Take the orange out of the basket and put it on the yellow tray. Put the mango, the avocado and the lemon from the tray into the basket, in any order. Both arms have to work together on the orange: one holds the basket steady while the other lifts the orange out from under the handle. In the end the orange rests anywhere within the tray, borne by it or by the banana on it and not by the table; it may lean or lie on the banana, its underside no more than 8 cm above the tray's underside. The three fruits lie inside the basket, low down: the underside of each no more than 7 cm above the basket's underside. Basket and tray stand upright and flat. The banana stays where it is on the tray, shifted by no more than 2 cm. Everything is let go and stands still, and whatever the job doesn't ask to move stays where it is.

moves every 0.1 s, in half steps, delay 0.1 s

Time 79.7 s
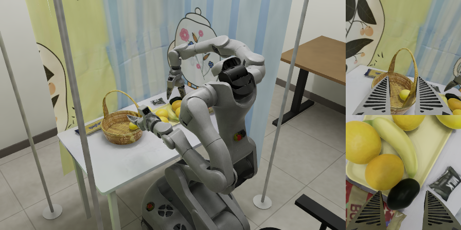C534 R503798730503600503409501540106e573691687 L447746620447522582577471557069e541731478

R504518495498500499490
R507512498500500500490
R506508500500500500490
R506504502501500498490
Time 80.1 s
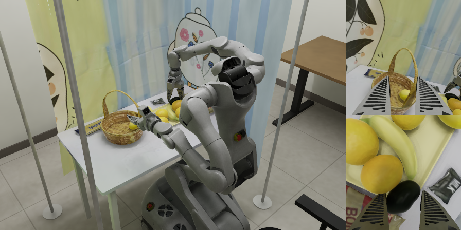C534 R502800729502600503408501540089e572692687 L447746620447522582577471557069e541731478

R505502504501502498490
R505502504501502498490
R504502501501500498490
R503502500500500500490
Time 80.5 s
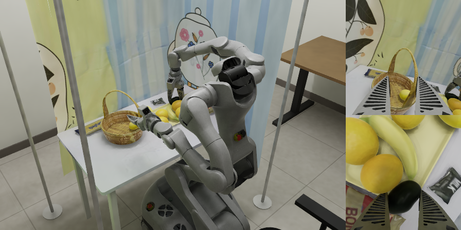C534 R502801729502600504408501540080e573692687 L447746620447522582577471557069e541731478

R502502501500500500495
R502502501498500499495
R503502500498500499495
R501504496500500500505
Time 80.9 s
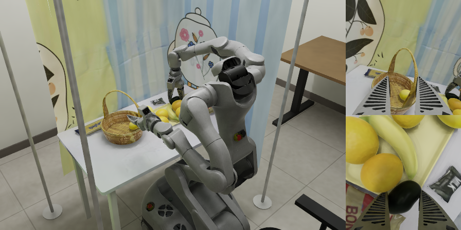C534 R503800730503600504408501540080e572693687 L447746620447522582577471557069e541731478

R501502496
hold
hold
hold
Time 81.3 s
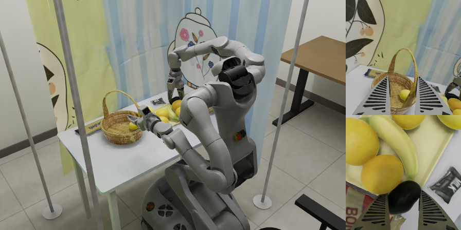C534 R503801729503600504408501540080e573692687 L447746620447522582577471557069e541731478

R497488500
R492474501
R484452507500500503500
R474436515500500506500
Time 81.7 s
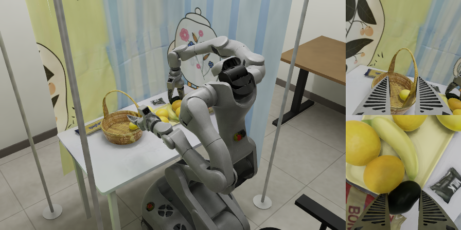C534 R502798729503600504408501540080e573691687 L447746620447522582577471557069e541731478

R454422524499504517500
R434416531498508527500
R431432504492512525500
R434452470487514518500
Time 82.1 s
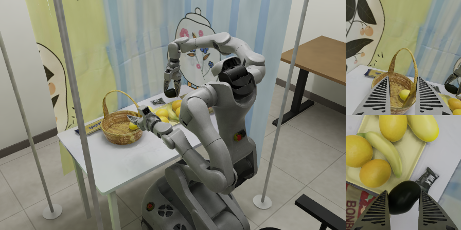C534 R493785732491600502410491543080e573687688 L447746620447522582577471557069e541731478

R455474467491512511500e491480498
R472486474493508505500e493478499
R482484493
R489488504
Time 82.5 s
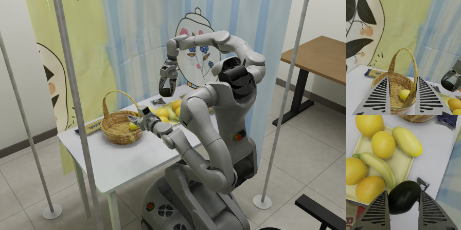C534 R485781726485599496414489550080e572685687 L447746620447522582577471557069e541731478

R496492505
R497494503
R499494502
R499494502
R497496500
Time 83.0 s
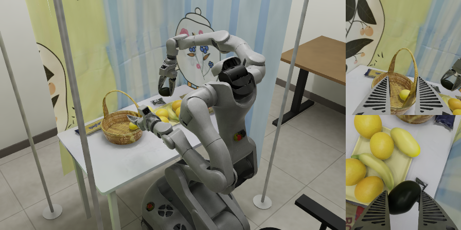C534 R485780726484599496414488550080e571684687 L447746620447522582577471557069e541731478

hold
hold
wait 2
R492496491497502500500
R484494481495504503500
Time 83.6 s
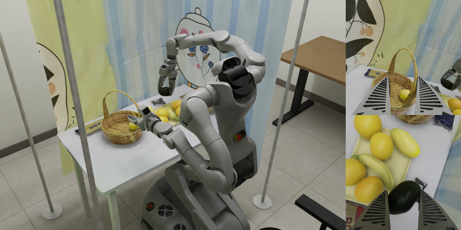C534 R484780726484599496414489550080e571684687 L447746620447522582577471557069e541731478

R462490455488510505500
R448488435484516507500
R432488413478520507500
R424488398474522509500
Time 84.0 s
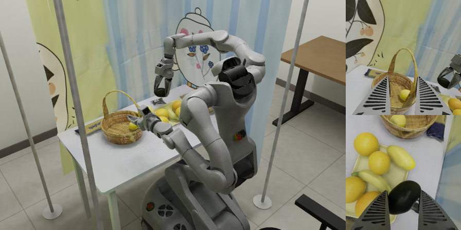C534 R476776716479597488419490558080e568684686 L447746620447522582577471557069e541731478

R421488393472522508500
R422490391472522508500
R420496390472522508500
R425500388474522506500
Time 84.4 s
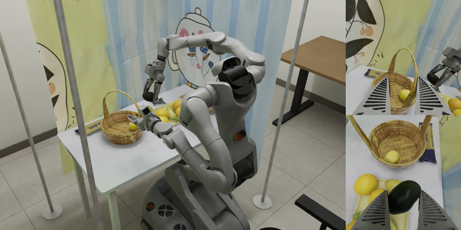C534 R458772694469591473430497571080e562686683 L447746620447522582577471557069e541731478

R426504387473522504500
R424508385473520504500
R423516387475518505500
R425524388476516503500
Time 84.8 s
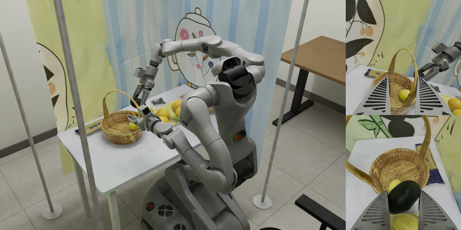C534 R442770672459583462441508580080e555691678 L447746620447522582577471557069e541731478

R440552391477514499500e458570451
R454576390480512499500e463580448
R484604410487508494500
R502606430491502492500
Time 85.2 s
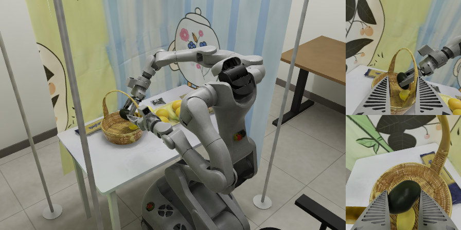C534 R429779652454577455448518584080e548702670 L447746620447522582577471557069e541731478

R504584456494500495500
R501568472
R500546484
R502534488
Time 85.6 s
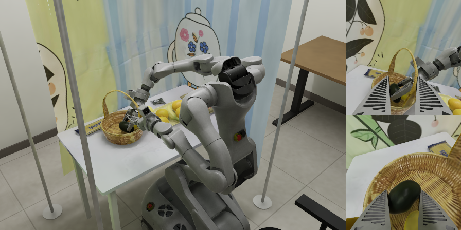C534 R428793644455576453449522583080e545710664 L447746620447522582577471557069e541731478

R502520494501500498520
R504514495501500498520
R504510498500500500513
R506510500
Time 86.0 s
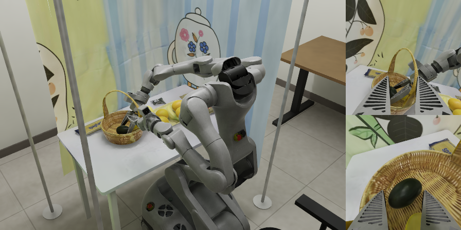C534 R428795643456576453449522583097e545712663 L447746620447522582577471557069e541731478

R504508501
R503506500
R502504501
R502504501
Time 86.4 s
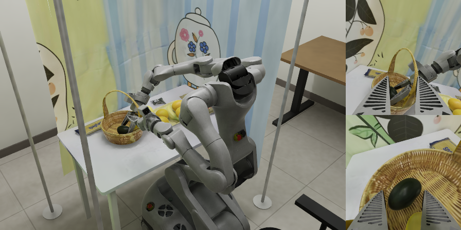C534 R429796643456576453449522583098e545712663 L447746620447522582577471557069e541731478

hold
hold
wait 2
R503486505
R507474511
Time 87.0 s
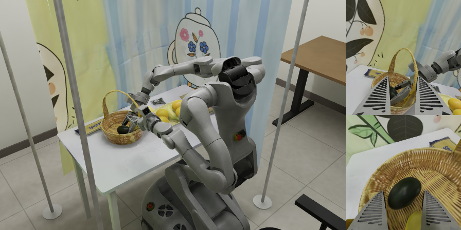C534 R429796643456576453449522583098e546712663 L447746620447522582577471557069e541731478

R509446536503498503500
R509424555507496504500
R510416587523482510500
R511420610535470514500
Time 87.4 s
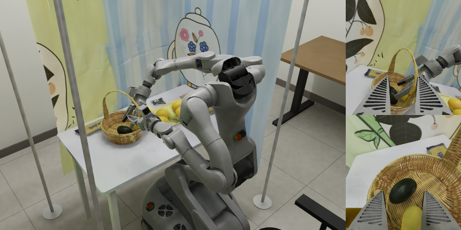C534 R431787650456577454445518582098e548706669 L447746620447522582577471557069e541731478

R525432597540460515500
R540448579541454514500
R550464564539450510496
R554472560537450506500e528468526
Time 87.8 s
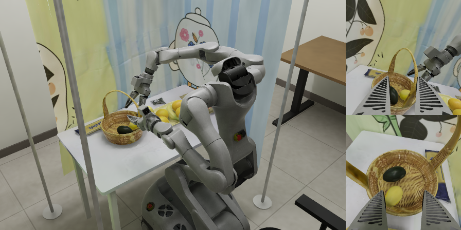C534 R438777667461585464423492563097e553696676 L447746620447522582577471557069e541731478

R551482557536450504493e521476518
R548490554536450504500
R548500557537448503495
R548502554536448501500
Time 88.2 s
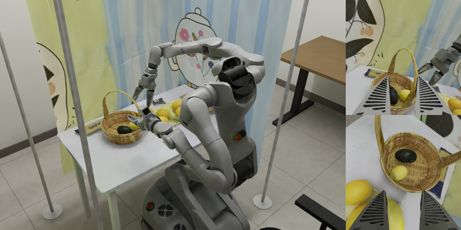C534 R449776679470592475407477527089e558692680 L447746620447522582577471557069e541731478

R548510554534448500500
R548514552534448500500
R538522545530454502500
R528528537524460502500
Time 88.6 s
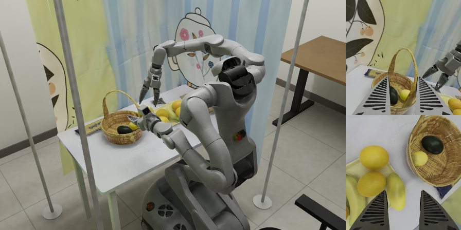C534 R459780690477597489404475486086e560689682 L447746620447522582577471557069e541731478

R516530521514476502500
R505528507506490500500
R500518503
R501510498
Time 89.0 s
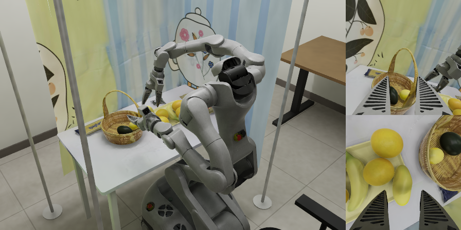C534 R462785694477597495408476469086e562689683 L447746620447522582577471557069e541731478

R501504498
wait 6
R497506500
R494510500
R494530500503500497500
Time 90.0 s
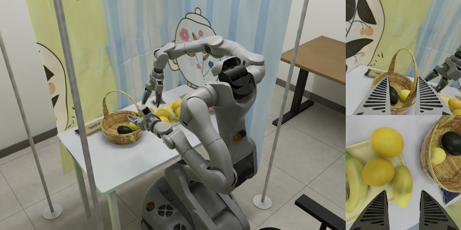C534 R461787694477597495408477469086e560690682 L447746620447522582577471557069e541731478

R493546499507500495500
R491554495
R488552495
R493540499501502498495
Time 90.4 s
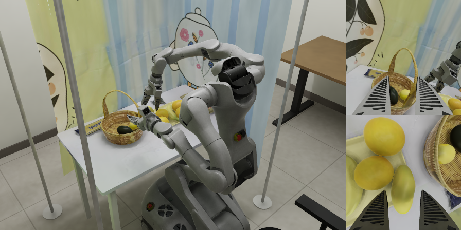C534 R460795694479598498407480468086e557694679 L447746620447522582577471557069e541731478

R495528496498500499495
R497512497500500500490
R498504499500500500490
R500498503500502500490
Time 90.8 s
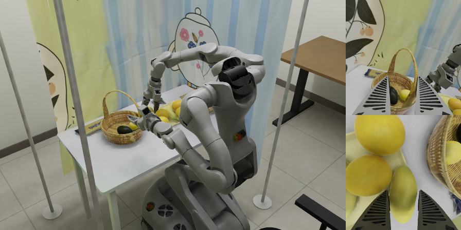C534 R459800693480598497407480468074e555698677 L447746620447522582577471557069e541731478

R500498506500502500490
R500498503500500500490
R500498503500500500490
R500498500500500500490
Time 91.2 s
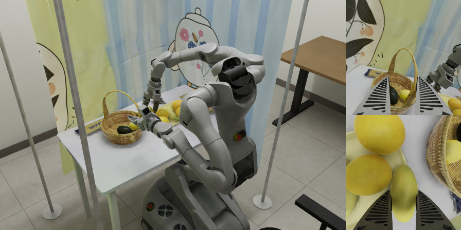C534 R459800693480598498407480468064e555698677 L447746620447522582577471557069e541731478

R500498500500500500495
R499498502500500500495
R499498502500500500495
R498500499500500500505
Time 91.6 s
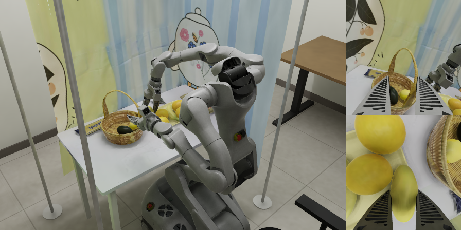C534 R459800694480598498407480468064e555698677 L447746620447522582577471557069e541731478

hold
hold
R498486496
R498472496
R490444502497504503500
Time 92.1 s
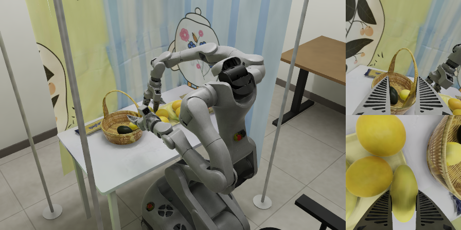C534 R459799692481598497407481468064e555697677 L447746620447522582577471557069e541731478

R485426503496506505500
R461406496488522511500
R439392488480536514500
R439416485477538512500
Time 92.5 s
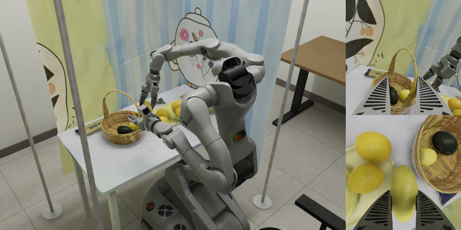C534 R454784689476597492406474479064e556692679 L447746620447522582577471557069e541731478

R447446479477536512500
R464474480484528507500
R481490489490518502500
R491496495494508500500
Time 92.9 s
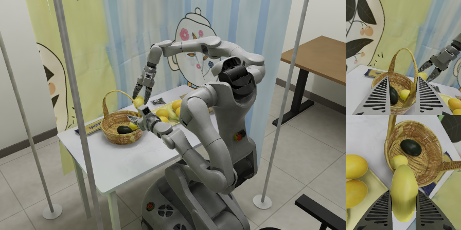C534 R445774685467593485406467504064e556690679 L447746620447522582577471557069e541731478

R497502497
hold
hold
hold
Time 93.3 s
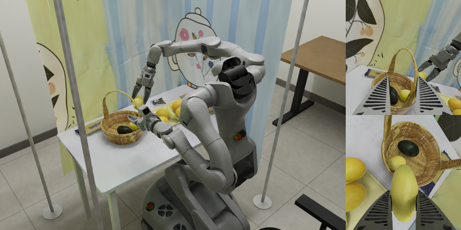C534 R444774684467593484406467506064e555691679 L447746620447522582577471557069e541731478

hold
R494498495497506500500
R489494491494510500500
R477494483489520501500
R468494476484530500500
R459494465477540499500
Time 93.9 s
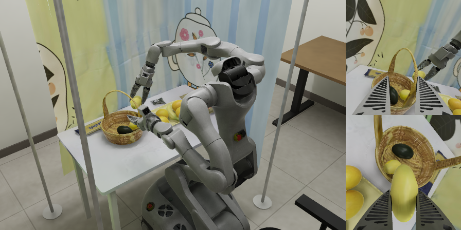C534 R441773682464592482407468518064e554691678 L447746620447522582577471557069e541731478

R454494458473548498500
R455500457471550497500
R457504455471550497500
R461514459470550495500
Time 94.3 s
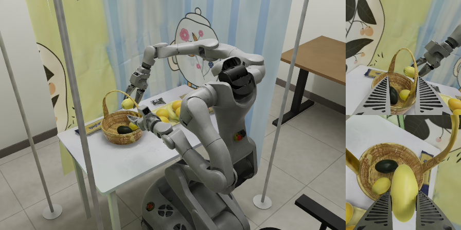C534 R431770673458588476419475553064e550693675 L447746620447522582577471557069e541731478

R466524460470550495500
R474554472474550494500
R483580480479550490500
R497592495500542482500
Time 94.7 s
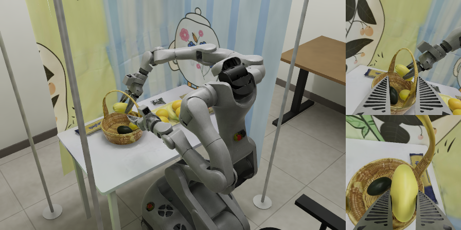C534 R423776666451583475443491582064e546698669 L447746620447522582577471557069e541731478

R509594505518532473500
R503572497516516482500
R495556490509506492500
R496540499
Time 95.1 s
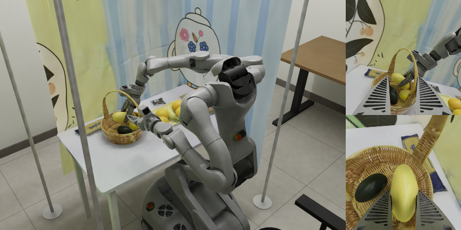C534 R423791666458590489459492591064e538703658 L447746620447522582577471557069e541731478

R494528498
R499514502501498498520
R502506501501498498520
R499502504503500500513
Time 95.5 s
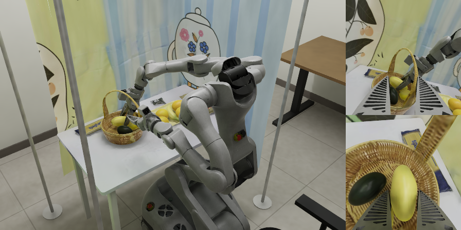C534 R422796665459591490459491591076e535706653 L447746620447522582577471557069e541731478

R500502506
R502502504
R503502505
R502502507
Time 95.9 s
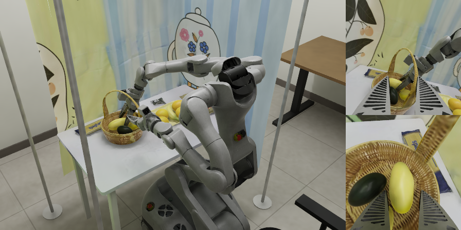C534 R422796665459591491459491591083e535706652 L447746620447522582577471557069e541731478

R502502504
hold
hold
hold
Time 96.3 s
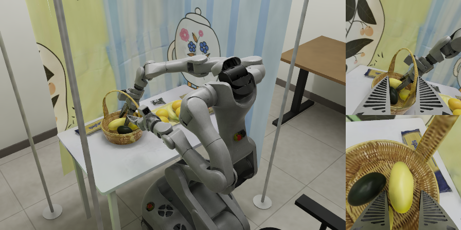C534 R422796665459591491459490591083e535706653 L447746620447522582577471557069e541731478

hold
R503490503
R504478501
R506450500492500506500
R508428499485500511500
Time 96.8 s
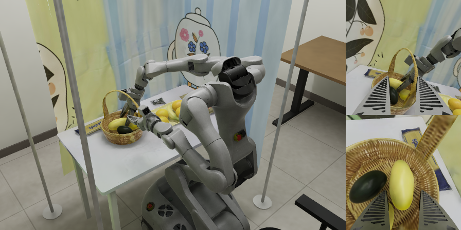C534 R423794665459591490459491591083e537705656 L447746620447522582577471557069e541731478

R513420522488500514500
R510416532493500515500
R514434564508506506500
R520454593521510497500
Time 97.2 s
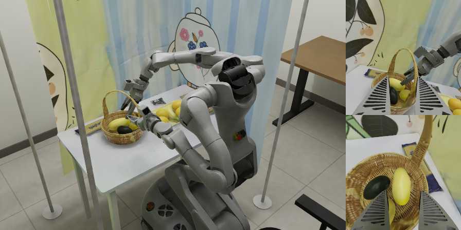C534 R426781668452587485460493591083e546701669 L447746620447522582577471557069e541731478

R514470573520508496500
R507478548513504498500e496490499
R502486523e497500497
R500494500
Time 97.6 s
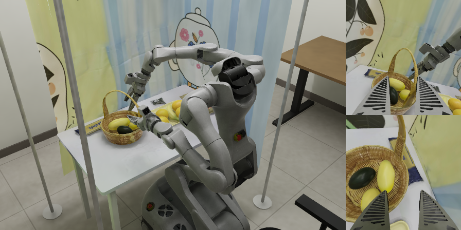C534 R429776682454589497463484592083e547697671 L447746620447522582577471557069e541731478

R498500496
R497498497
R498496496
R497496495
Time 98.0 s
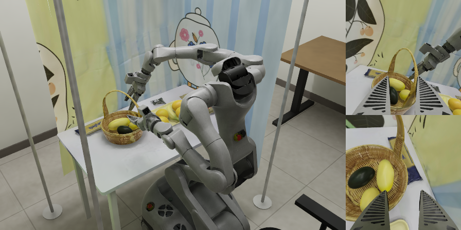C534 R429776682454589497464484592083e547697671 L447746620447522582577471557069e541731478

R497498497
hold
hold
hold
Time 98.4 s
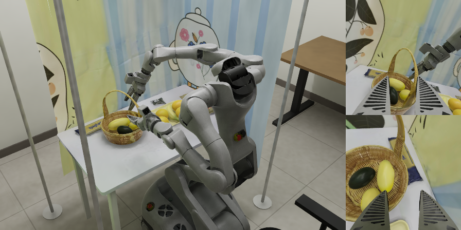C534 R429776682454589497464484592083e547697671 L447746620447522582577471557069e541731478

hold
hold
hold
hold
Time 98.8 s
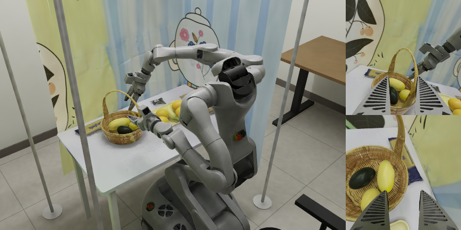C534 R429776681454589497464484592083e547697671 L447746620447522582577471557069e541731478

hold
hold
hold
hold
